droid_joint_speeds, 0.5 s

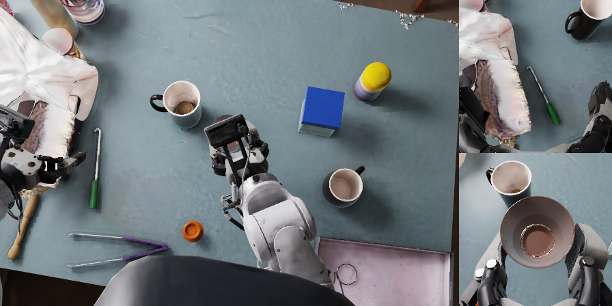R joints -83 -86 57 -114 -90 1 54, 426 36 179, 71 46 -53, 55 -84 1, 70. L joints 109 -79 -123 -133 51 -29 -61, 354 353 221, 78 -21 -59, -26 -97 1, 120. Camera 189 -6 1039, 23 4 -97, 17 -99 0

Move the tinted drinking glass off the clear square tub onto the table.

[-0.05, 0.00, -0.13, 0.17, -0.01, -0.06, -0.20, 0.76, 0.00, 0.00, 0.00, 0.00, 0.00, 0.00, 0.00, 0.00]
